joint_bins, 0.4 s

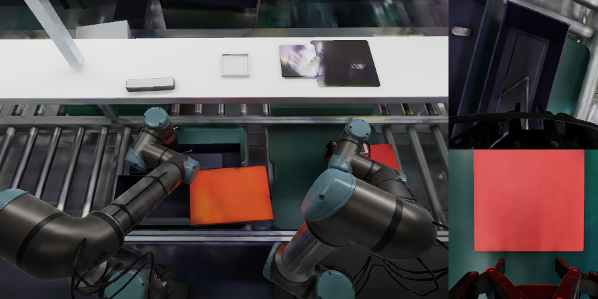R joints 61 -77 124 -137 -90 -122, 469 -413 37, 0 0 -100, -100 -5 0, 86. L joints 65 -82 120 -135 -86 50, 514 225 107, 14 0 -99, 95 27 13, 31. Camera -6 0 1153, 45 2 -89, 1 -100 -2

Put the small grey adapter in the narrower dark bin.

128 128 128 128 128 128 251 128 128 127 129 128 128 255
